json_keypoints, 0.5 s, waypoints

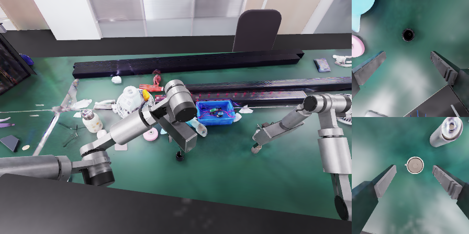R 558 -317 81, 13 7 -99, 51 -86 1, 56. L 461 51 141, 0 0 -100, -70 -72 0, 69. Base. Head 8 52. Camera 144 8 740, 61 8 -79, 13 -99 0
{"right": {"points": [542.2, -325.0, 199.6, 538.4, -284.6, 80.5, 576.7, -349.6, 81.1]}, "left": {"points": [460.8, 51.7, 261.1, 430.1, 19.2, 141.2, 492.3, 83.3, 141.1]}, "base": [0.0, 0.0, 0.000], "head": [0.139, 0.907]}

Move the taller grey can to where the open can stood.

{"right": {"points": [618.8, -341.3, 199.9, 615.8, -299.9, 81.0, 653.9, -366.2, 81.6]}, "left": {"points": [460.6, 51.8, 261.1, 429.8, 19.0, 141.1, 492.6, 83.5, 141.1]}, "base": [0.0, 0.0, -0.001], "head": [0.138, 0.904]}
